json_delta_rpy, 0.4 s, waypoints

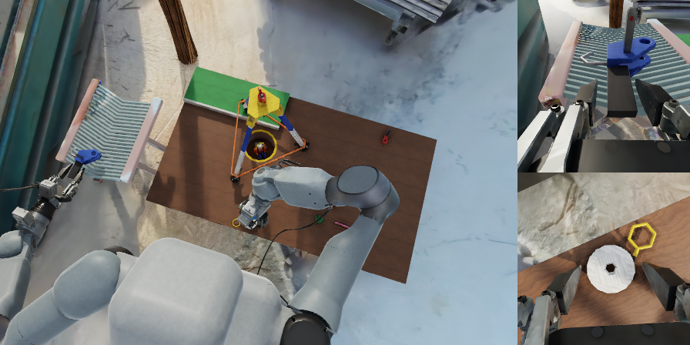R 249 -7 167, -32 12 -94, 35 94 0, 71. L 223 580 348, 94 -4 -34, -4 -100 0, 43. Camera 115 -83 1541, 23 7 -97, 30 -95 0

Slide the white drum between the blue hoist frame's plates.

{"right": {"position": {"x": 0.9, "y": -0.8, "z": -3.9}, "rotation": {"roll": -0.2, "pitch": -0.1, "yaw": -0.1}, "grip": 0.20}, "left": {"position": {"x": 2.3, "y": 0.1, "z": -1.8}, "rotation": {"roll": -0.1, "pitch": 0.2, "yaw": 0.4}, "grip": 0.00}}
